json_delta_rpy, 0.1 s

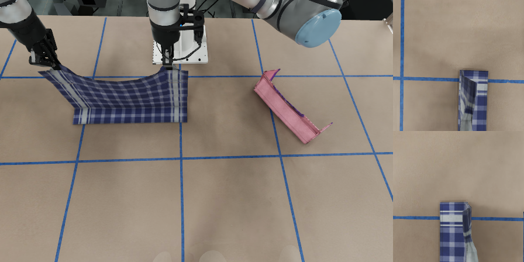R 371 -387 272, 0 0 -100, -100 1 0, 11. L 372 -39 269, -1 0 -100, 100 -1 -1, 12. Camera 851 -5 809, -41 7 -91, 5 100 5

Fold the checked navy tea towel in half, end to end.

{"right": {"grip": 0.00}, "left": {"grip": 0.00}}
